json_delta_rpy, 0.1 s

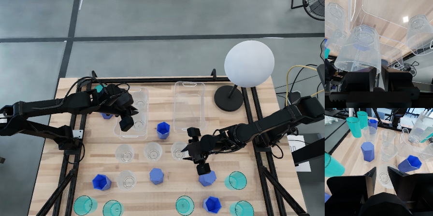R -86 -70 146, -7 73 -68, 98 19 9, 26. L 95 137 194, 16 -69 -71, 94 32 -9, 8. Camera -285 20 1018, 43 0 -90, -1 -100 -1

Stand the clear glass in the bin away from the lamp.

{"right": {"position": {"x": -0.7, "y": 0.1, "z": -4.2}, "grip": 0.33}, "left": {"position": {"x": 1.8, "y": 1.4, "z": -3.6}, "rotation": {"roll": 0.0, "pitch": -0.2, "yaw": -0.4}, "grip": 0.00}}
